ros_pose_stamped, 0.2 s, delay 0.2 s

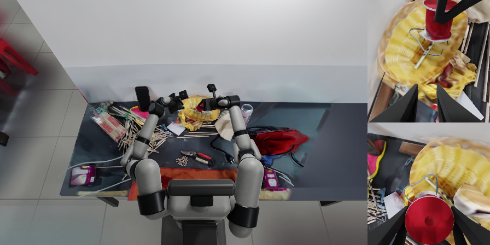R 589 -63 142, 41 57 -71, 38 -82 -44, 48. L 574 58 156, 26 -62 -74, -96 -25 -12, 21. Camera -145 35 1221, 50 1 -87, -1 -100 -2
right_pose: {position: {x: 0.5890, y: -0.0630, z: 0.1418}, orientation: {x: -0.916, y: -0.128, z: -0.263, w: 0.275}}
right_gripper: {position: 0.0482}
left_pose: {position: {x: 0.5743, y: 0.0582, z: 0.1559}, orientation: {x: 0.726, y: -0.588, z: 0.314, w: 0.170}}
left_gripper: {position: 0.0210}

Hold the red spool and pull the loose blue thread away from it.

right_gripper: {position: 0.0369}
left_pose: {position: {x: 0.5750, y: 0.0505, z: 0.1607}, orientation: {x: 0.789, y: -0.489, z: 0.295, w: 0.227}}
left_gripper: {position: 0.0220}
